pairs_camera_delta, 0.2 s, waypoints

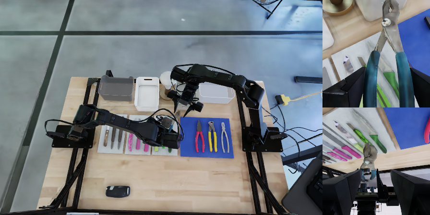R 93 29 955, -33 85 40, 88 43 -19, 48. L 30 101 951, 33 -17 93, 85 49 -21, 47. Camera 1024, 0 -43 -90

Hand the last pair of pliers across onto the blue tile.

R: position x=-3 y=+0 z=-1 rotation rx=-0.1 ry=+0.3 rz=+0.8 grip=+1 | L: position x=+4 y=+5 z=-3 rotation rx=+0.0 ry=+0.5 rz=-1.3 grip=-45
